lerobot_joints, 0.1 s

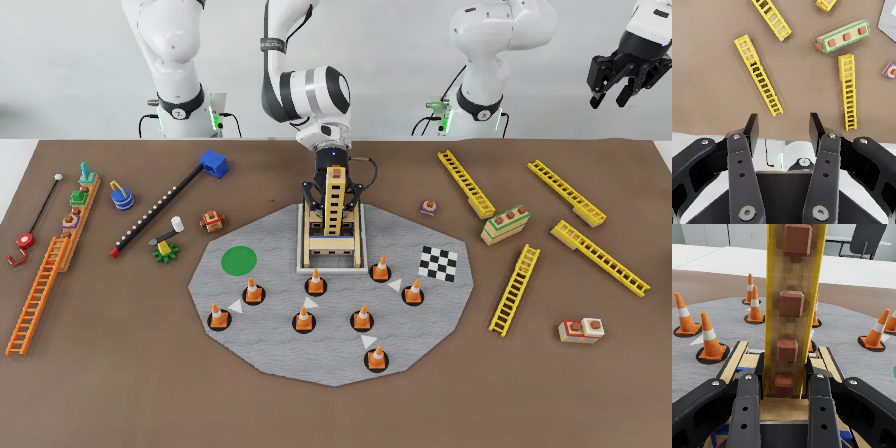R joints -55 -45 109 -133 -94 153 157, 456 -10 72, 96 -1 -28, 1 -100 7, 33. L joints 1 -36 8 -132 4 97 6, 353 504 316, -1 0 -100, 7 -100 0, 50. Camera 1055 -45 890, -59 4 -81, 3 100 3
{"right_j1.pos": -55.4, "right_j2.pos": -45.2, "right_j3.pos": 108.5, "right_j4.pos": -133.5, "right_j5.pos": -93.6, "right_j6.pos": 152.9, "right_j7.pos": 157.0, "right_grip.pos": 37, "left_j1.pos": 1.1, "left_j2.pos": -36.0, "left_j3.pos": 8.4, "left_j4.pos": -132.2, "left_j5.pos": 3.9, "left_j6.pos": 97.0, "left_j7.pos": 6.0, "left_grip.pos": 57}

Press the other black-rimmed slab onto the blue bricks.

{"right_j1.pos": -55.6, "right_j2.pos": -45.1, "right_j3.pos": 109.4, "right_j4.pos": -133.7, "right_j5.pos": -93.1, "right_j6.pos": 153.1, "right_j7.pos": 156.7, "right_grip.pos": 0, "left_j1.pos": 1.1, "left_j2.pos": -36.0, "left_j3.pos": 8.4, "left_j4.pos": -132.2, "left_j5.pos": 3.9, "left_j6.pos": 97.0, "left_j7.pos": 6.0, "left_grip.pos": 57}
